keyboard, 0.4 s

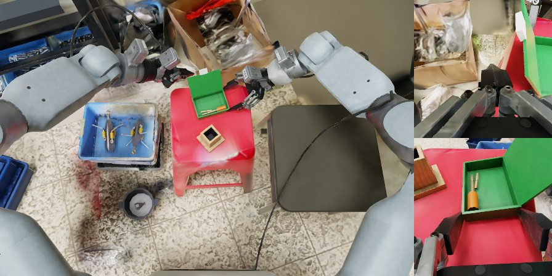R 47 856 401, -79 58 -19, -23 1 97, 68. L -57 820 471, 70 64 30, 39 0 -92, 0. Camera 1285, -1 95 31, 100 1 0

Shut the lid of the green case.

R> x19 L> d9 r28 s40
